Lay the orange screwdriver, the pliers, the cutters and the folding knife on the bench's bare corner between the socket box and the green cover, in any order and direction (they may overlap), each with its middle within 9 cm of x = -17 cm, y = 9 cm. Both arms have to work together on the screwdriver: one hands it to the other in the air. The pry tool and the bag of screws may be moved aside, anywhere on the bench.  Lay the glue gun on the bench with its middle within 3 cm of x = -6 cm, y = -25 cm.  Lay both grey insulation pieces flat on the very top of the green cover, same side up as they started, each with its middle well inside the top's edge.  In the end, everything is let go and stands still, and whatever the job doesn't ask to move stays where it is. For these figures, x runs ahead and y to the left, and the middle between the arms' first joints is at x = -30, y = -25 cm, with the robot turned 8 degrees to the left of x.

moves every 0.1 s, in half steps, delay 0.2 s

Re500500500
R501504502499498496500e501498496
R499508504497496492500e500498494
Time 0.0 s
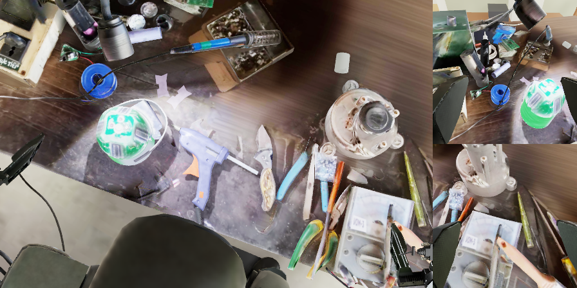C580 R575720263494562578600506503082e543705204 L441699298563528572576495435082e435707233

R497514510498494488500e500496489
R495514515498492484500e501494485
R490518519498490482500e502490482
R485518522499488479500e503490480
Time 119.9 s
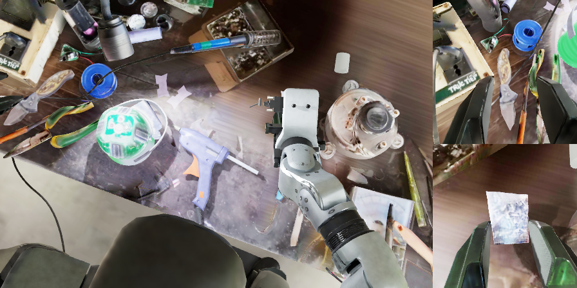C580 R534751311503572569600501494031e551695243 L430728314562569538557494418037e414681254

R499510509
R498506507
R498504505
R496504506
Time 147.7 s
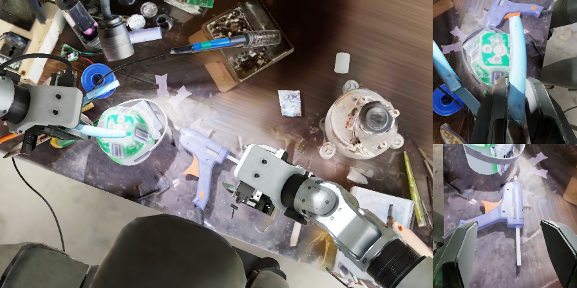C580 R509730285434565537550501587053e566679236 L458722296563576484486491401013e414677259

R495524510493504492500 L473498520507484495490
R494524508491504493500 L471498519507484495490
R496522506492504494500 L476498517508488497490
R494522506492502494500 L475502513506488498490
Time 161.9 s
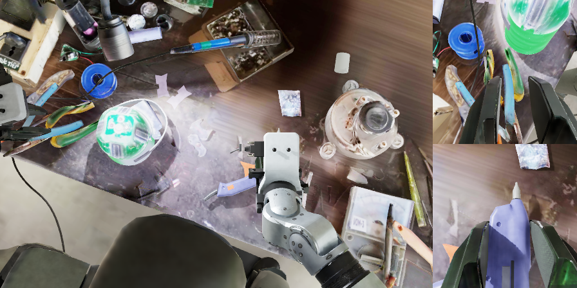C580 R527751293502577564600501497033e553700230 L442732302570571509519494402023e414683253

R500502500 L506484504
L504484505501500496500
R498502501 L506484504502502495500
L506484504502502495500e496484508
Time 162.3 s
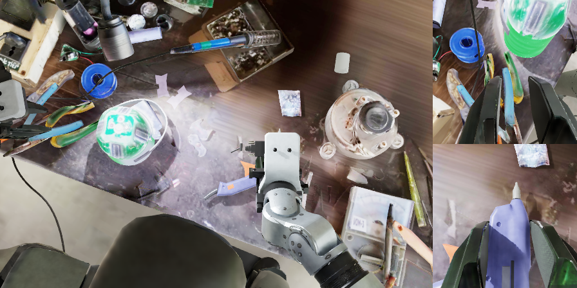C580 R527752293502577564600501496033e553700230 L442730302571570508518493402023e414682253

L501488504e496484508
L503494503
L503498503
hold
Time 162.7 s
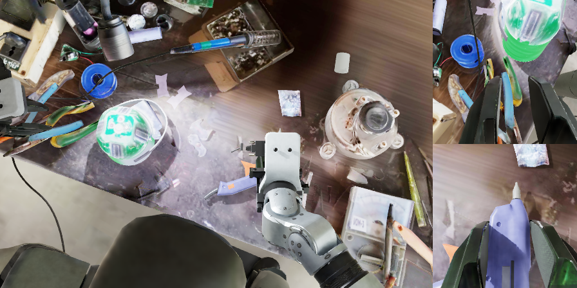C580 R527752293502576564600501496033e553700230 L443728302572569507516493402023e414680254

hold
hold
hold
hold
hold
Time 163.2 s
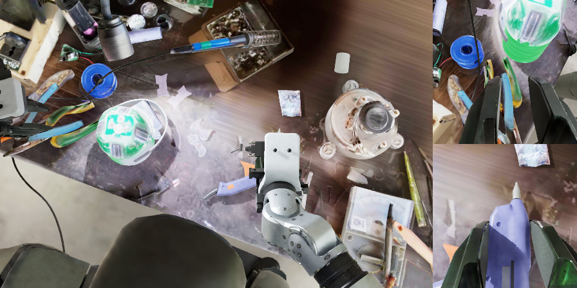C580 R527752293502576565600501496033e553700230 L443728302573568507516493402023e414680254

hold
R500500500500500500514 L498498501500500500506
R500500500500500500512 L498498501500500500506
R502500499500500500510
hold
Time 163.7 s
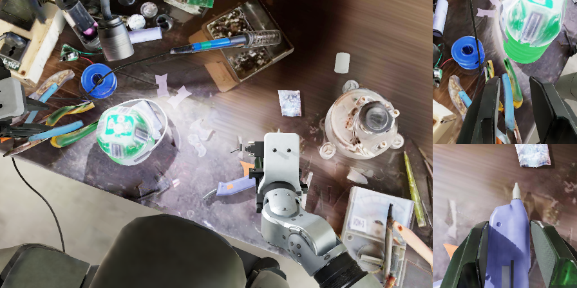C580 R527752293502576565600501496044e553700230 L443728302573568508517493402028e414680254

hold
R504502499
R505492496 L512494504
R506482492 L522492507501498502500
R505474490500504500500 L529488511499496503500
R504472488 L532488512499494503500
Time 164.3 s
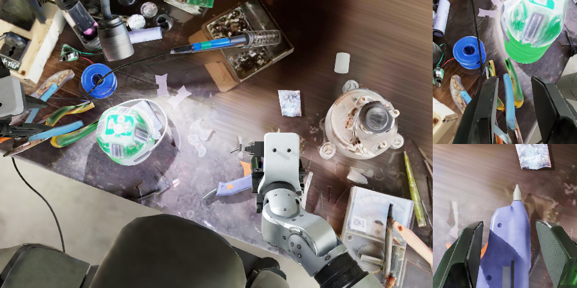C580 R527751293501576565600501497044e553700229 L444727303572568508517494402028e414680255

R505474490 L527488512
R510478486498506501500 L531490508501494502500
R512480481498508501500 L532490506501494502500
R514480478498508501500 L536490504501494502500
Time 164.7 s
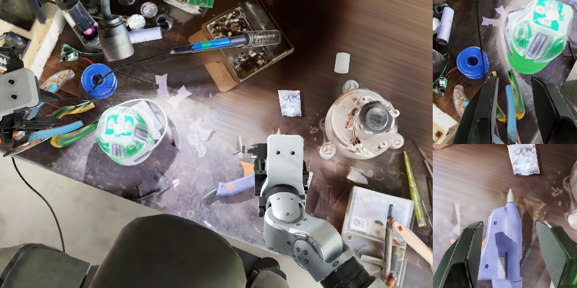C580 R528746291503575566600501495044e555699228 L449725305571570510521494402028e413677255

R514480480498508501500 L534490507
R514480480498508501500 L534490505501494502500
R516480479499508503500 L534490505501494502500
R516480479499508503500 L535490503501494502500
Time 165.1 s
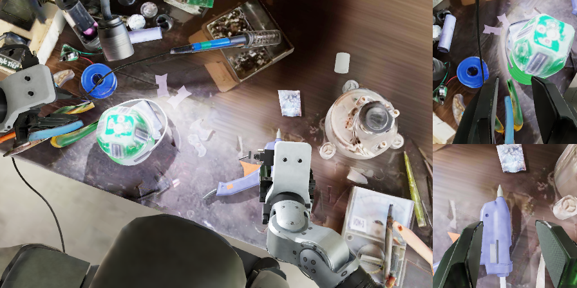C580 R531742288507575566599500490044e557697225 L454724306569571513524494403028e413676256

R513482483499508503500 L531490504
R515484482498510501500 L531494498500494500500
R518488479498510501500 L532496493500494500500
R521488476500512500500 L534498488500494500500
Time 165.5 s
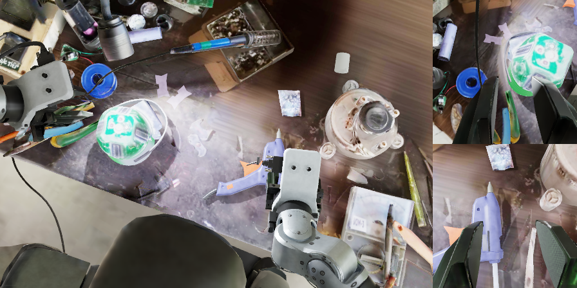C580 R533739285509575565599501486044e559696222 L459722306568572515527494404028e413675257

R521488476501512502500 L534498488502494499500
R522486477501512502500 L534498488502494499500
R522486477501510502500 L534498488502494499500
R519488476500510500500 L534498488500494500500
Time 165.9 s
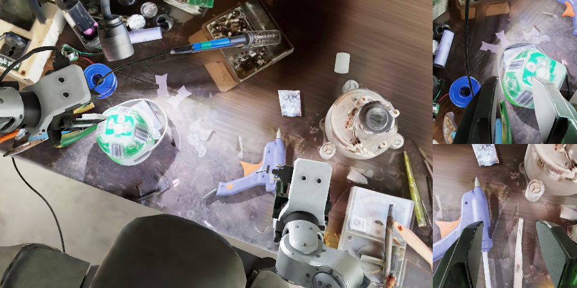C580 R536737281513575565598500480044e560694218 L464722305567572518531495405028e413675257

R519488476500510500500 L533500486500494500500
R512492487500508500500 L533504486498494501500
R508496493 L533506486500494500500
L533508484500494500500
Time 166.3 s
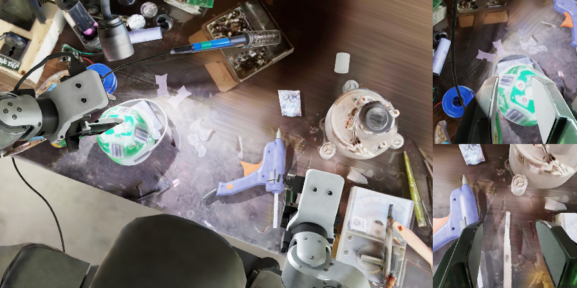C580 R540735277517574565596500474044e561692214 L471721303567571522535496406028e414675258

R501502497 L533510484498492501500
R501504496 L533510484497492499500e507526508
R501504496 L532510482497494499500e509528507
R501504496 L532512482498494501500
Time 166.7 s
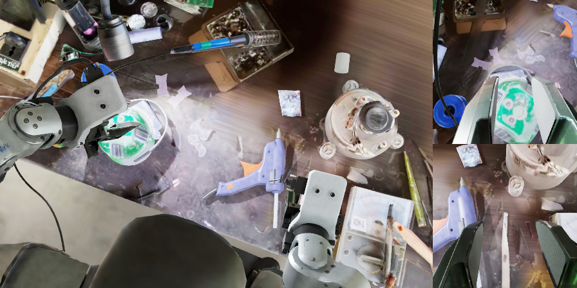C580 R540734278518574565596500473044e561692214 L476721302566571525539496408028e415677260

R501504496 L532512482498494501500
R501504496 L531514487497494499500
R501504496 L530516494497492499500
R501504496 L532516499497492499500
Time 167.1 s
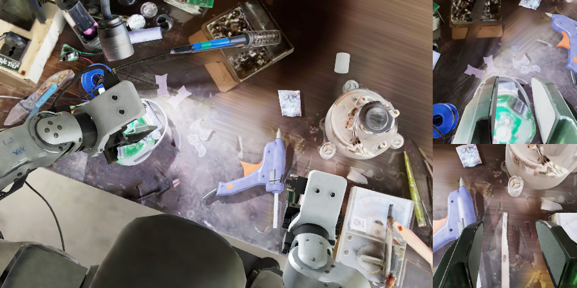C580 R540734278518574565596500473044e561692214 L482723301566570529544496410028e417682263

R501504497 L531518498496492499500
L529520498496492499500
L527522499496492501500
L530520500498492501500
